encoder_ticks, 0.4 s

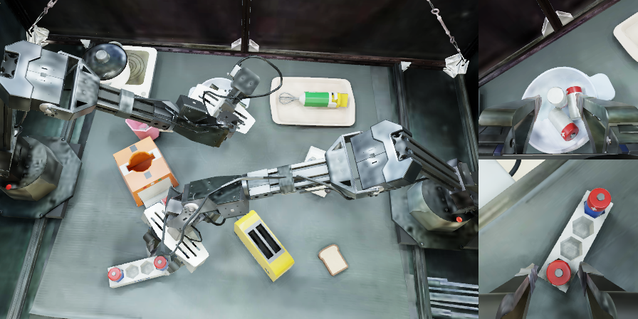R joints 10 44 -27 23 50 130, -179 138 50, -37 33 -87, 66 75 0, 42. L joints 6 29 7 62 65 -87, 224 39 84, 81 0 -58, -30 -86 -41, 38. Camera -305 -25 877, 41 1 -91, 7 -100 2
2158,2549,1743,2313,2616,3529,42,2121,2378,2126,2757,2788,1057,38

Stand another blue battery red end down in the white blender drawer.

2158,2551,1742,2313,2616,3529,37,2121,2378,2126,2757,2788,1057,38
